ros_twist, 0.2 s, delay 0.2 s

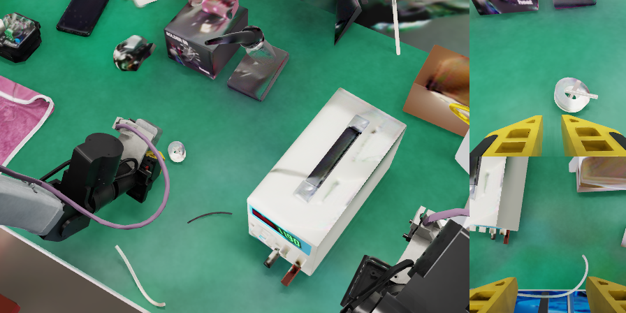R 283 -277 312, 49 0 -87, 0 -100 0, 52. L 408 170 45, 85 -5 -53, -8 -100 -2, 14. Camera 45 -201 947, 42 23 -88, 49 -87 0

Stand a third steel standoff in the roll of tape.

right_twist: {linear: {x: 0.000, y: 0.000, z: 0.000}, angular: {x: 0.00, y: 0.00, z: 0.00}}
right_gripper: {position: 0.052}
left_twist: {linear: {x: -0.111, y: 0.098, z: -0.011}, angular: {x: -0.34, y: 1.20, z: 0.69}}
left_gripper: {position: 0.013}
